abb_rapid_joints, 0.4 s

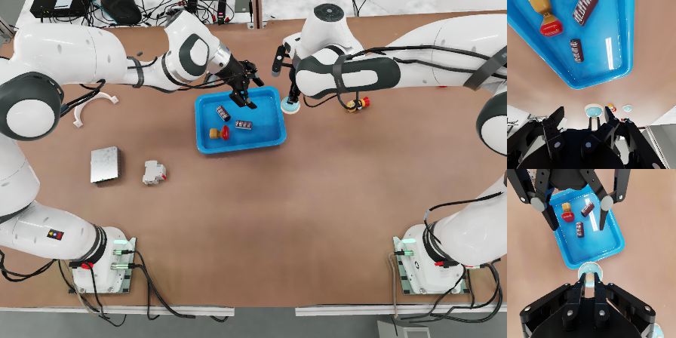R joints 25 14 15 -118 4 140 -39, 465 -107 177, 4 18 -98, 97 -24 0, 20. L joints -15 27 -29 -108 -38 143 -85, 469 3 185, -14 -60 -79, 97 -26 2, 88. Camera -144 -28 1029, 38 5 -92, 0 -100 -6
T_ROB_R: MoveAbsJ [24.9,14.0,15.2,-117.5,4.0,139.5,-38.7], vmax, fine, tool0;
T_ROB_R: g_MoveTo 20.1;
T_ROB_L: MoveAbsJ [-15.2,26.6,-28.7,-108.0,-37.6,142.9,-84.9], vmax, fine, tool0;
T_ROB_L: g_MoveTo 87.6;

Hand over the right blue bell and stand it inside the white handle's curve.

T_ROB_R: MoveAbsJ [27.5,19.1,15.4,-111.8,2.3,139.8,-35.0], vmax, fine, tool0;
T_ROB_R: g_MoveTo 0.2;
T_ROB_L: MoveAbsJ [-17.5,30.4,-26.9,-104.5,-34.9,143.2,-88.1], vmax, fine, tool0;
